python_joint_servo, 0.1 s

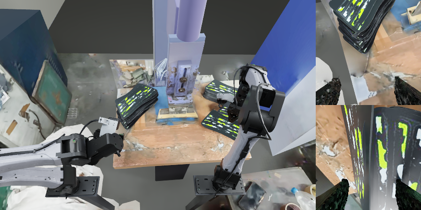R joints -19 113 90 -83 1 -79, 287 -410 83, -27 9 -96, 82 -50 -27, 55. L joints -74 55 40 -44 -40 -47, 168 124 149, 73 -20 -66, -27 -96 -1, 62. Camera -176 -43 853, 57 -1 -82, -1 -100 0
right.servo_j([-0.335, 1.971, 1.571, -1.452, 0.011, -1.370])
right.gripper.move(0.055)
left.servo_j([-1.295, 0.964, 0.702, -0.775, -0.705, -0.825])
left.gripper.move(0.062)

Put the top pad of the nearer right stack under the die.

right.servo_j([-0.318, 1.968, 1.574, -1.478, -0.052, -1.370])
right.gripper.move(0.042)
left.gripper.move(0.061)
